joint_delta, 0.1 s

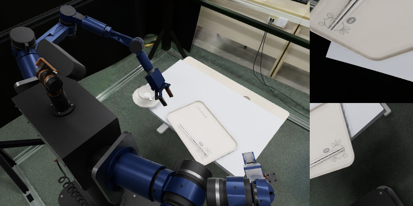R joints 96 -61 -153 -70 -145 -98, 245 -512 425, 56 7 -82, -53 -74 -42, 75. L joints 7 55 -81 59 -36 27, 443 -4 187, 6 -64 -76, 93 30 -18, 73. Camera -160 -485 1104, 46 44 -77, 70 -72 0

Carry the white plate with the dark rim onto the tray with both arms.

L541446466434513507502
